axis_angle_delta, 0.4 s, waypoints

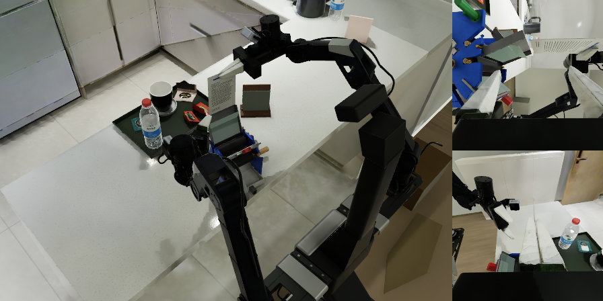R 478 -10 372, 19 98 -8, 98 -20 -1, 1. L 421 106 251, 51 -85 -14, 6 -13 99, 98. Camera -235 649 1148, 48 -45 -75, -69 -73 0

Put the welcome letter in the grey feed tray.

right position: -0.1 0.1 -4.3; rotation: 0.22 -0.88 0.43 0.4; gripper: 0.0
left position: 0.0 0.0 0.0; gripper: 9.9
